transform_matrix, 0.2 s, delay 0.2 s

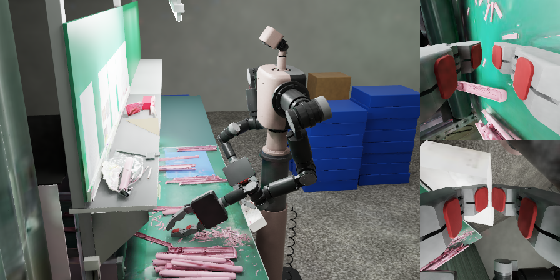R 108 88 15, -33 69 -65, -87 4 48, 9. L 543 273 31, 86 -9 -51, -49 13 -86, 24. Camera 533 1834 1027, -10 -93 -34, -99 11 0
right matrix: -0.357 -0.874 -0.330 0.108 -0.727 0.038 0.686 0.088 -0.587 0.484 -0.649 0.015; gripper: 0.009
left matrix: -0.144 -0.495 0.857 0.543 -0.987 0.133 -0.089 0.273 -0.070 -0.859 -0.508 0.031; gripper: 0.024

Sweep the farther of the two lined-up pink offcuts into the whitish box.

right matrix: -0.357 -0.874 -0.330 0.107 -0.727 0.038 0.686 0.088 -0.587 0.485 -0.648 0.016
left matrix: -0.151 -0.487 0.860 0.543 -0.985 0.144 -0.091 0.273 -0.080 -0.861 -0.501 0.025; gripper: 0.023
